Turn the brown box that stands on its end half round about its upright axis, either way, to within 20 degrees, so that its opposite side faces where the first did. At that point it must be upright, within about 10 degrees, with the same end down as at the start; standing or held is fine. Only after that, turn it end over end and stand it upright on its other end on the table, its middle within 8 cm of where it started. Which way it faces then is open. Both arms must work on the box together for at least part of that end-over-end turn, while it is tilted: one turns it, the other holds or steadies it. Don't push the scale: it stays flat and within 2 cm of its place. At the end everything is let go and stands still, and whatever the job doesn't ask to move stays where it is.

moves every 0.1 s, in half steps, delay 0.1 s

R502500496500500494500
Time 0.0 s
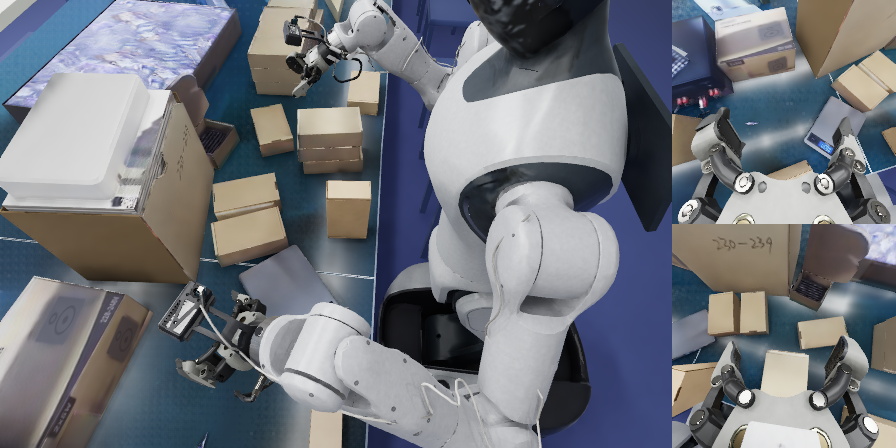C556 R466648463418556485482500598121e579659472 L449641297423556530537501593121e556654261

R504502494503500488500
R511498481505498480500e490446557
R518500467506498472500e483426573
R531500456512498465500
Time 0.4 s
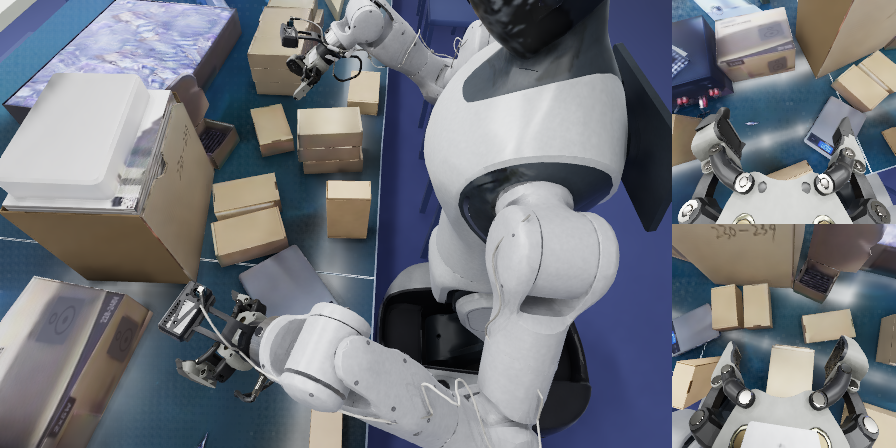C556 R469649458427567485482502598121e576651479 L449641297423556530537501593121e556654261

R538498438513496463500
R541494425511496463500e458344583
R547498431515500461500e446334562
R549498431517502461500
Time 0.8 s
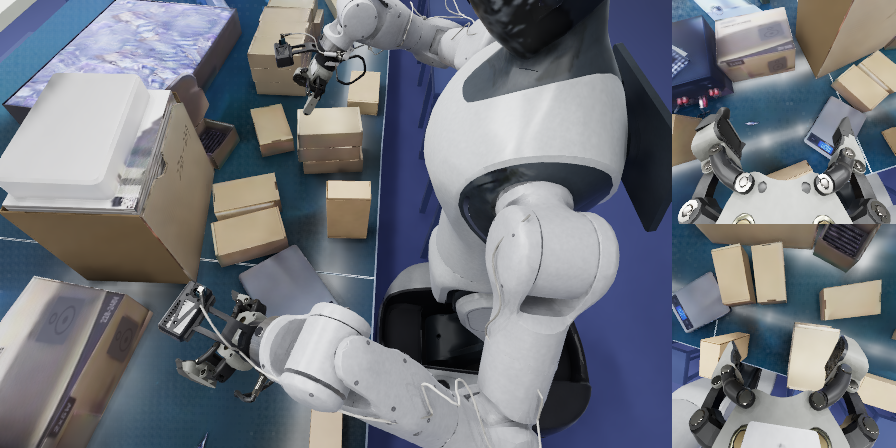C556 R477650442449585487480503598121e567629491 L449641297423556530537501593121e556654261

R556500418515502459500e415340508
R564504408515506453500e403324487
R571506401518510447500e388326462
R573510401520512445500e380334440
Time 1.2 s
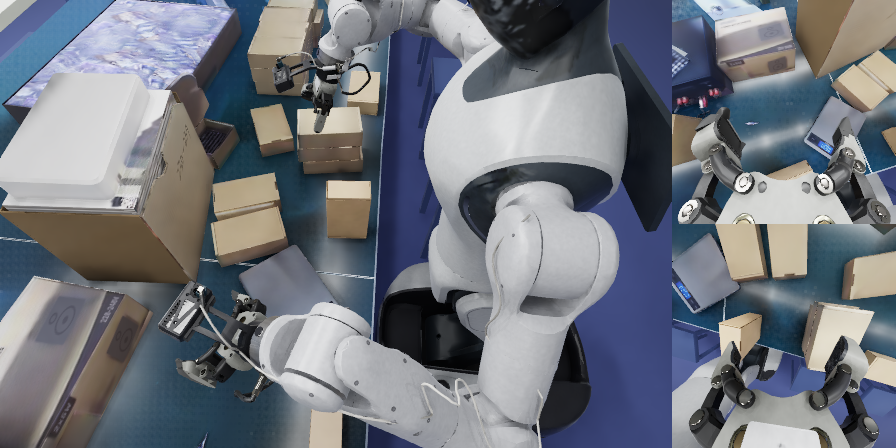C556 R487653426471595488480506598121e553606490 L449641297423556530537501593121e556654261

R570512407522512445500e385336418
R558518410518512465500e427286389
R542524415513512487500
R541540423510520495500e474338374
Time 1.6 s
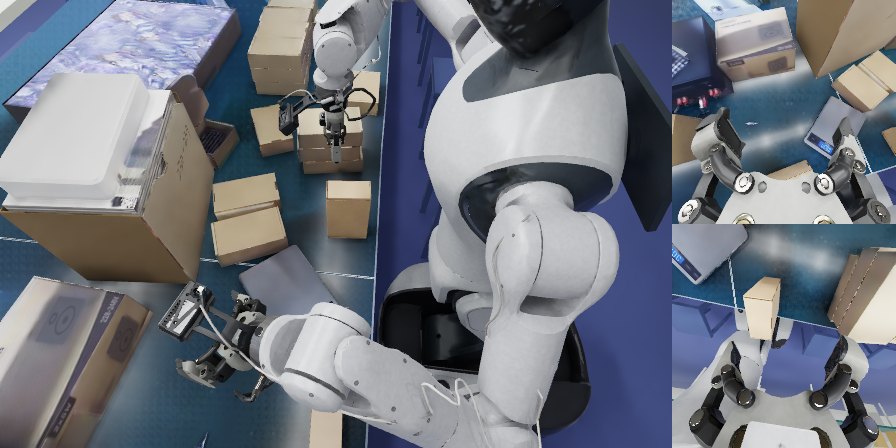C556 R499656406498600495487505599121e537580477 L449641297423556530537501593121e556654261

R545554425510524499500e470376374
R536554446510522501500e473420398
R526550468510516503500e475458424
R513528491508506503500
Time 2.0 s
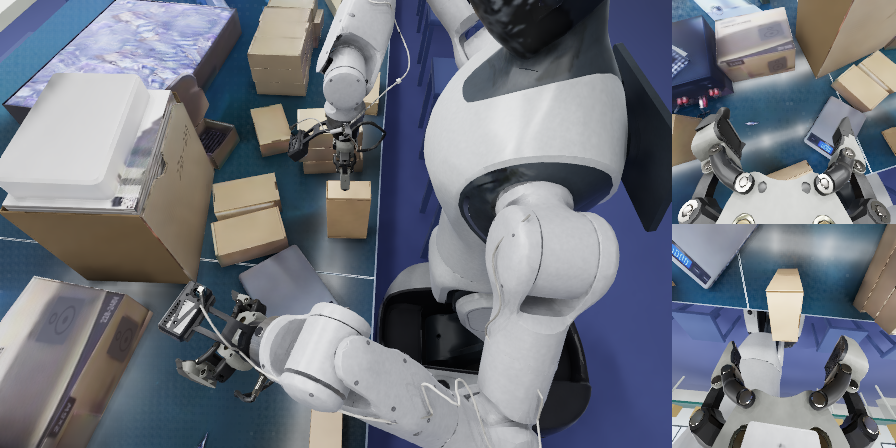C556 R506665395498600499500501600121e533564462 L449641297423556530537501593121e556654261

R504508498
hold
hold
hold
